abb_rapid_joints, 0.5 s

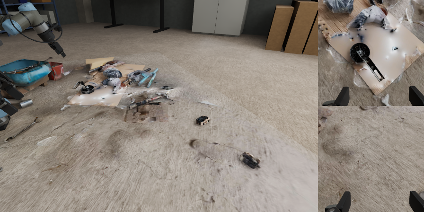R joints -72 -54 -112 -77 82 14, 378 -366 424, 48 0 -88, 3 -100 2, 88. L joints -51 -70 -114 -63 85 15, 447 464 342, 38 16 -91, 38 -92 0, 87. Camera 561 -932 688, 33 80 -50, 93 -38 0
T_ROB_R: MoveAbsJ [-71.9,-54.1,-111.9,-77.3,82.4,14.2], vmax, fine, tool0;
T_ROB_R: g_MoveTo 87.6;
T_ROB_L: MoveAbsJ [-51.5,-70.5,-113.7,-63.3,84.7,14.9], vmax, fine, tool0;
T_ROB_L: g_MoveTo 87.2;

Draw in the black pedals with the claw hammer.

T_ROB_L: MoveAbsJ [-45.5,-54.9,-110.1,-82.7,73.0,39.1], vmax, fine, tool0;
T_ROB_L: g_MoveTo 87.4;
